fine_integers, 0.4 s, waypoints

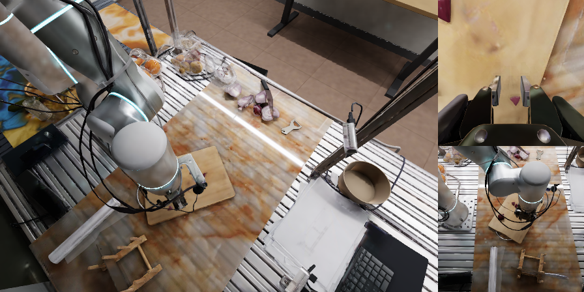R 436 -52 51, 0 0 -100, 95 -32 0, 28. Camera 658 -83 790, -31 34 -89, 75 67 0
43634,-5216,5116,25505,18324,4,2793

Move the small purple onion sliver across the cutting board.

43705,5590,5153,18357,25481,21,2756
